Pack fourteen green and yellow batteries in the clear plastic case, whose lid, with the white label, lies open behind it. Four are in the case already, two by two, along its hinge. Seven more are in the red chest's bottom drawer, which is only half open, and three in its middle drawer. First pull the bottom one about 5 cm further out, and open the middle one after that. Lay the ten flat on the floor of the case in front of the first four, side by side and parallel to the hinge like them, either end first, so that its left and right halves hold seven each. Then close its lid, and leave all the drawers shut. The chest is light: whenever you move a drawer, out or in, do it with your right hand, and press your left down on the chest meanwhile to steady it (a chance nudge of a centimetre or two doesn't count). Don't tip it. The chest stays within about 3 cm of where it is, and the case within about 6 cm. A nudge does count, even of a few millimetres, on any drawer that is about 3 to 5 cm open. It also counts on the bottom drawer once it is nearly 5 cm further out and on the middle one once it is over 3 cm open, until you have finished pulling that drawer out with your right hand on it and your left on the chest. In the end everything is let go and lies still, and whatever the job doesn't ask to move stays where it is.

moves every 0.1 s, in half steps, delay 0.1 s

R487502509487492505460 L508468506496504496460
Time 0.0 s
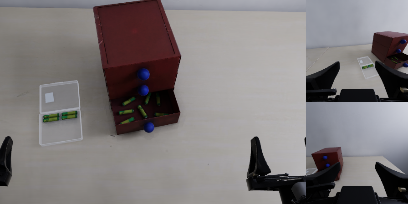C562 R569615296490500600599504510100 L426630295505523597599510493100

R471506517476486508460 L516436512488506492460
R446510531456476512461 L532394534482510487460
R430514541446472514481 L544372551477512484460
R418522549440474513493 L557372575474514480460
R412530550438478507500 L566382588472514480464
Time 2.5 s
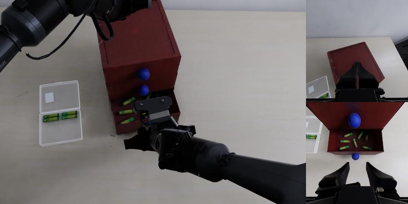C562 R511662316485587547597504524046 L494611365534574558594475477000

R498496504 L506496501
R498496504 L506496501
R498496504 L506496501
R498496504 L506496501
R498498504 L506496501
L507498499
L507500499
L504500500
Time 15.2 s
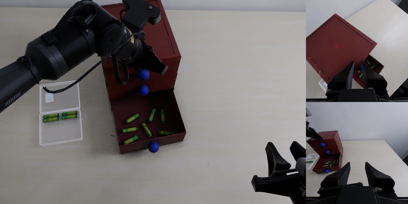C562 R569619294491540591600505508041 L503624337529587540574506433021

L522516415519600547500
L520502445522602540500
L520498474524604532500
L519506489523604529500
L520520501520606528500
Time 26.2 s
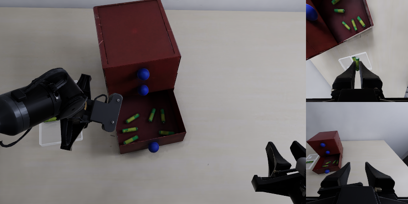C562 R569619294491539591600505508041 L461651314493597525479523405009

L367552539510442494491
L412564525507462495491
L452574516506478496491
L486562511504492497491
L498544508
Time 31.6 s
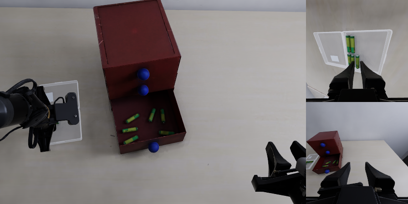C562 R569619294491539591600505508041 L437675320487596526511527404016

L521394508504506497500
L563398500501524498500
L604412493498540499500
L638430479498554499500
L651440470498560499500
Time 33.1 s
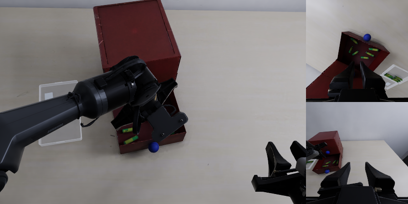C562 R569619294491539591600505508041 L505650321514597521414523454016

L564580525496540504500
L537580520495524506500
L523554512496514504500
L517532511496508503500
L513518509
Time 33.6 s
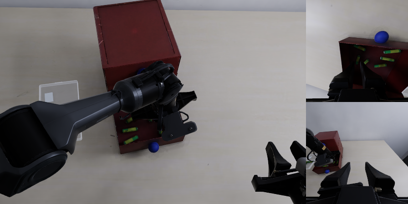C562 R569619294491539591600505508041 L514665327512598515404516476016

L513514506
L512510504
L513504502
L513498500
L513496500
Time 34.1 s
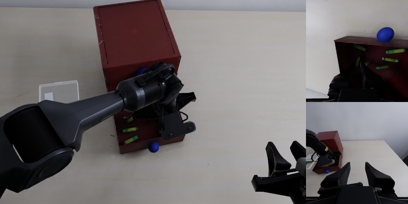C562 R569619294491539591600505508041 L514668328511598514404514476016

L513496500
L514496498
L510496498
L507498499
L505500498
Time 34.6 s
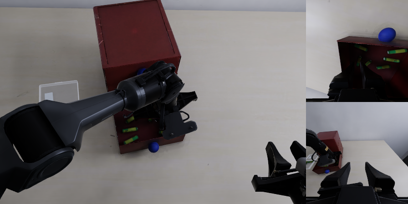C562 R569619294491539591600505508041 L515668328513598514404516476016

L505500498
L505500498
L505500498
L505500498
L504500497
L504500497
L504500497
L504500497
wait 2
L502512501499502502511
L500526500499504502511
L499530502499504502506
L498530504
L496528507
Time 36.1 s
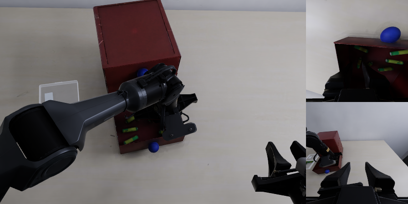C562 R569619294491539591600505508041 L515671328512598513404515478027

L494526508
L494524508
L494520508
L496514504
L494510504
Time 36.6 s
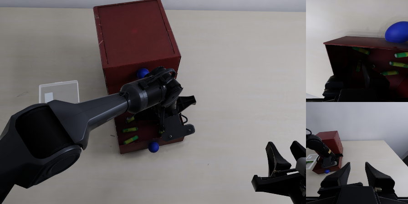C562 R569619294491539591600505508041 L515675329513598513403515479027

L495506502
L495504502
L495504502
L495504502
L495504502
L495504502
L495504502
L497502501
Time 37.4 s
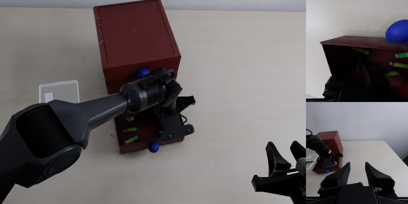C562 R569619294491539591600505508041 L515676329512598513404515478027

hold
hold
hold
L500504500499500502473
L500506500499500502473
L500504500500500500487
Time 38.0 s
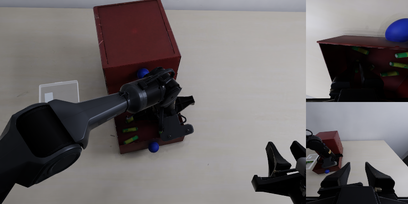C562 R569619294491539591600505508041 L515676329512598513404515478011

L500502500500500500491
L500502500500500500491
L500502500500500500491
L497482496503502499491
L494462495505502498491
L487428489512502495491
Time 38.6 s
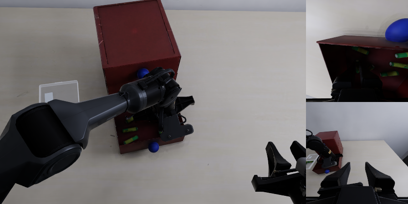C562 R569619294491539591600505508041 L514676329512598513404515478009

L488396488515502492491
L486378488519502489491
L482372487521500488491
L449394472516474490491
L417414461509450491491
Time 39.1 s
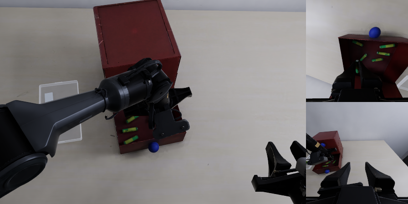C562 R569619294491539591600505508041 L509657326517596521405522478009

L384448454503424490491
L367472452500412491491
L358494463499406488491
L352506478499406488491
L351518500500410487491
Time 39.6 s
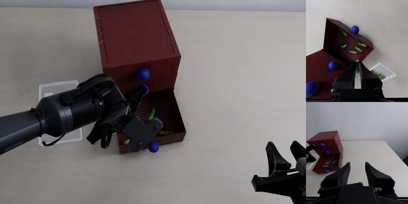C562 R569619294491539591600505508041 L484651314507596527431524432009

L352526514498414486491
L353532521498418486491
L356534525495422487491
L369540520499428488491
L384546514501432489491
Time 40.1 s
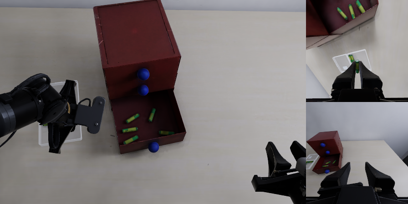C562 R569619294491539591600505508041 L453659314496597524484523404009

L422556517505448494491
L452564525509462500491
L477566529506484510491
L487564527502500514491
L494540513499506511491
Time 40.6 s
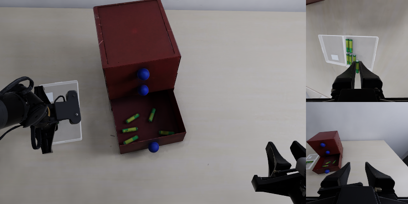C562 R569619294491539591600505508041 L440672317489597523515524404009

L499516502502506505491
hold
L504498500
L504496502
L505496503
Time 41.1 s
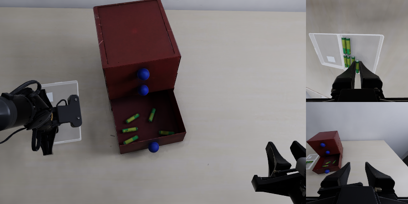C562 R569619294491539591600505508041 L439676317486596523513524404009

L504496502
L502496501
L501496503
L501496503
L503496504
L503496504
L503496504
L501496503
L503496504
L504496504
L506494505
L507492508
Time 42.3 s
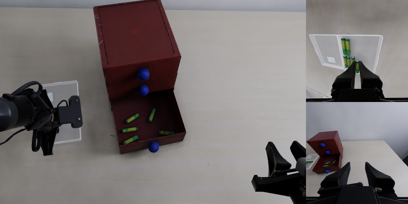C562 R569619294491539591600505508041 L439676317486596523511525404009

L507492508
L507492508
L504494506
L502496505
L503496504
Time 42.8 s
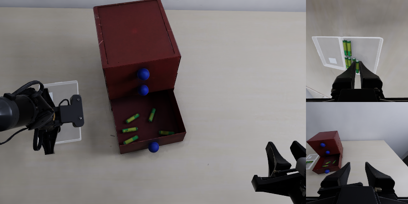C562 R569619294491539591600505508041 L440675318487596524511526404009

L501496503
L501496503
L501496503
L501496503
L501496503
L503496504
L501498503
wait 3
L500498500500500500514
L500500500500500500507
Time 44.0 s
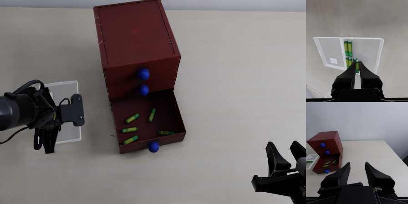C562 R569619294491539591600505508041 L441675318487596524511526404010

hold
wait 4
L499500502
L498500504
L498500508
L497502510
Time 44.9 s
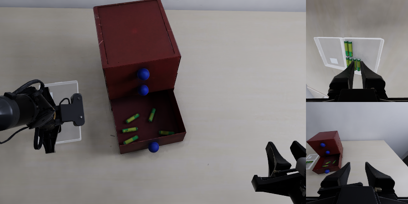C562 R569619294491539591600505508041 L441675319487596525511526404016

L497502505
L496506500
L495484497
L495462497
L501428498497502501500
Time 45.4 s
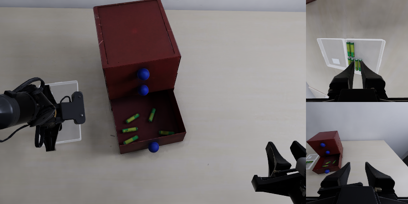C562 R569619294491539591600505508041 L441673319487596525510526404016

L509402500497506501500
L549404495497528505500
L587418487496548509500
L620436475494566513500
L633446466494572513500
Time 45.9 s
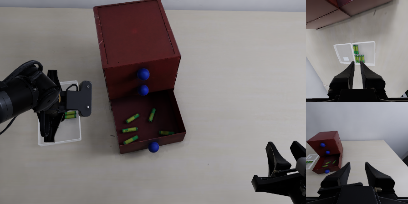C562 R569619294491539591600505508041 L450656320488596526492525404016

L639454459495578515500
L638464457494582517500
L639474466495590520500
L639480475496596522500
L635492498497602523500
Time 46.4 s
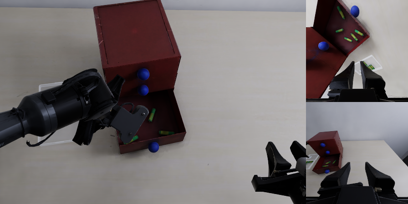C562 R569619294491539591600505508041 L479645315496595530437521425016

L630502513499604524500
L617526525499600524500
L609544532501596525500
L571574533498568521500
L536596531494542517500
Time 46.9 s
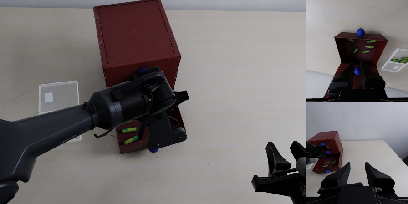C562 R569619294491539591600505508041 L505648322503595531402508484016

L510600529492518512500
L500592531495506506500
L497564528496502503500
L498542521497500501500
L498530517
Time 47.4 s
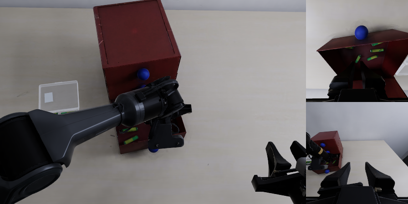C562 R569619294491539591600505508041 L507665326499596526400499497016

L497526514
L499518511
L498514508
L496510507
L497508505
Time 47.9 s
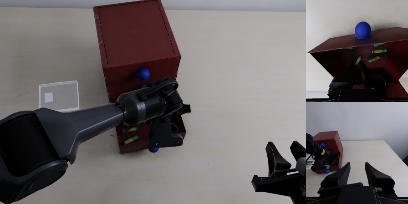C562 R569619294491539591600505508041 L507667327499597526400499497016

L497508505
L496508507
L496508507
L497508505
L497508505
L497508505
L497508505
L497508505
L497506505
L498504504
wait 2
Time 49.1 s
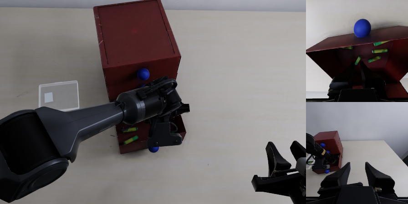C562 R569619294491539591600505508041 L507668328499597526400499497016

hold
L499504502500500500520
L499510502500500500520
L498514504500500500510
L498514504
L496518504
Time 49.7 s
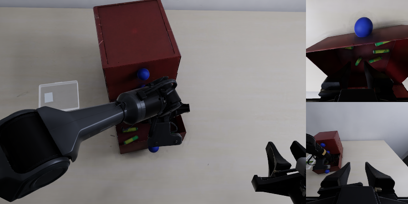C562 R569619294491539591600505508041 L507670329499597526400500497035

L495522506
L495524506
L495526506
L494522504
L494518504
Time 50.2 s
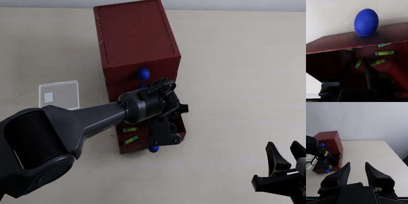C562 R569619294491539591600505508041 L507673330500597526400500497035

L495512502
L493508501
L494506499
L494504499
L494504499
L494504499
L494504499
L494504499
L494504499
L494504499
L496502498
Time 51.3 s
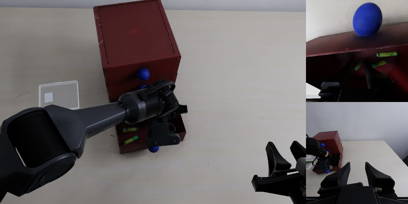C562 R569619294491539591600505508041 L507675330499597525400500497035

hold
hold
hold
L500502500501500503464
L500504500501500503464
L500504500502500501479
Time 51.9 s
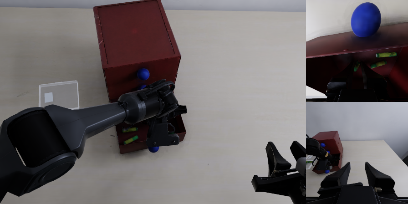C562 R569619294491539591600505508041 L506676330499597525400500497015

L502502501500500500491
L501502498500500500491
L501502498500500500491
L501480494
L501458489501500498491
L502424479504500497491
L503396470504500496491
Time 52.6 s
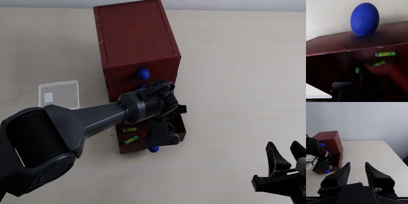C562 R569619294491539591600505508041 L506674330499597526400500496009

L502378465504496491491
L500374460505492489491
L486394460499456479491
L474414458493424470491
L465444463487402462491
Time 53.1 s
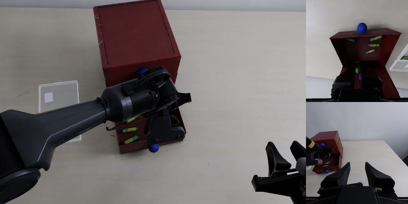C562 R569619294491539591600505508041 L505652325504595530402509484009

L463464466486394462491
L461476471486390462491
L461480476484388461491
L463482480484388461491
L467482481484388461491
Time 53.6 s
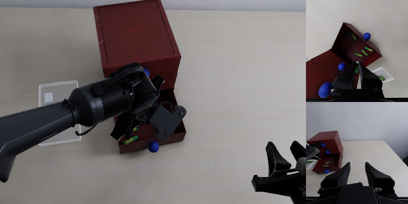C562 R569619294491539591600505508041 L497647316505597525442523422009

L466486483486388462491
L466488483486388462491
L466490488485388463491
L466490492485388463491
L464492496483386462491
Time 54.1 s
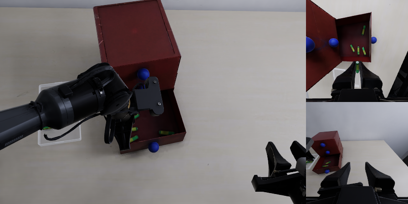C562 R569619294491539591600505508041 L490647312507598521520519404009

L462494499483386462491
L462498504482388464491
L463500506484388465491
L462500510484388465491
L460500514484388465491
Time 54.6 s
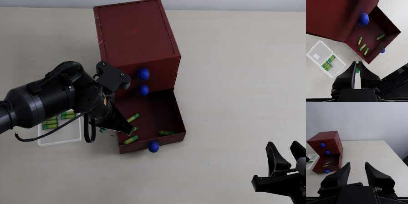C562 R569619294491539591600505508041 L483648312512598517585499447009

L457502519484388465491
L456502521484388465491
L454504524484388465491
L453504528484388465491
L450504529484388465491
